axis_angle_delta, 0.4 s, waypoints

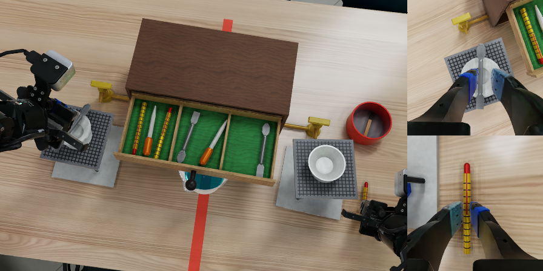R 265 -302 18, 50 20 -84, -4 -97 -25, 7. L 305 223 180, 46 -20 -86, -40 -92 0, 14. Camera 66 -31 899, 31 5 -95, 16 -99 0

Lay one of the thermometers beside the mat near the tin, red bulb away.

right position: 0.0 0.2 -0.6; rotation: 0.50 0.40 0.76 0.5; gripper: 2.2
left position: 0.0 0.0 0.0; rotation: 0.83 0.50 -0.23 0.2; gripper: 1.3
